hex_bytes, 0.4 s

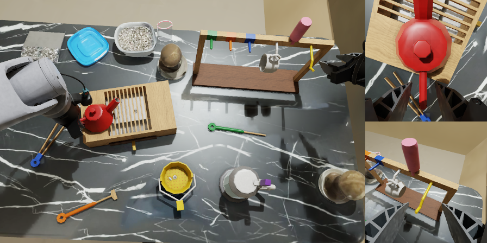R 391 576 346, -25 70 66, 94 0 35, 49. L -270 747 224, 0 100 0, 51 0 -86, 34. Camera 854, 4 95 30, 100 -4 0

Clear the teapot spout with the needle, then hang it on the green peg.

7DE7918197A67FB6588567F48055D27FB7FC800958
